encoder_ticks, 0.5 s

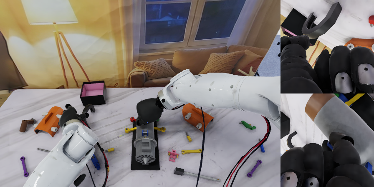R joints -3 -68 -33 -62 -73 -30 -42, 516 -23 135, 32 2 -95, -4 -100 -4, 7, tips -48 -121 187, -38 -134 192, -50 -116 104, -25 -109 113, -14 -106 108. L joints 81 -70 -63 -87 17 55 31, 555 280 110, 79 -19 -58, 23 97 -1, 33, tips -24 117 209, -10 147 210, -23 116 122, -2 109 119, 11 106 111. Camera 88 -19 703, 71 2 -70, 1 -100 -2
2011,1270,1669,1346,1216,1710,1568,7,-48,-121,187,-38,-134,192,-50,-116,104,-25,-109,113,-14,-106,108,2966,1254,1331,1062,2242,2671,2404,33,-24,117,209,-10,147,210,-23,116,122,-2,109,119,11,106,111

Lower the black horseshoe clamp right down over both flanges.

2011,1270,1669,1346,1216,1710,1568,0,-48,-121,187,-38,-135,192,-50,-116,104,-25,-109,113,-14,-106,108,2965,1188,1294,1136,2298,2639,2416,32,-24,117,210,-10,147,210,-23,116,122,-2,109,119,11,106,111
